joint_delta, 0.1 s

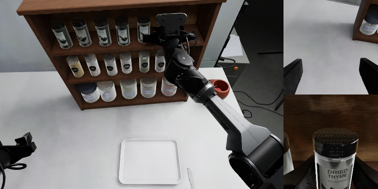R joints 38 106 -106 -73 32 72, 530 -111 446, 100 0 -8, 0 -100 0, 42. L joints 23 41 -54 0 57 0, 207 362 313, 78 18 -60, 23 -97 1, 74. Camera 9 -3 778, 58 -2 -81, -6 -100 -2

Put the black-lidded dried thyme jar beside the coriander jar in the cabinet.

R492506508489471513458 L500500500500500500501
